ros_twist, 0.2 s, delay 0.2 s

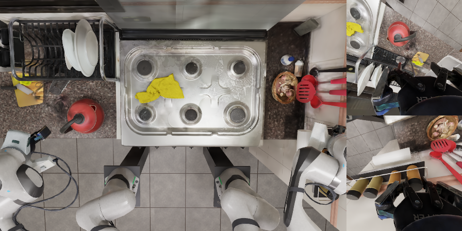R 291 -612 365, -9 -35 -93, 97 -23 0, 43. L 320 562 374, 23 12 -97, -47 88 0, 87. Camera 507 18 1372, -11 0 -99, 0 -100 0

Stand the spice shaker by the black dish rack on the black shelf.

right_twist: {linear: {x: 0.003, y: 0.000, z: -0.002}, angular: {x: 0.00, y: 0.00, z: 0.02}}
right_gripper: {position: 0.058}
left_twist: {linear: {x: 0.000, y: 0.000, z: 0.000}, angular: {x: 0.00, y: 0.00, z: 0.00}}
left_gripper: {position: 0.088}
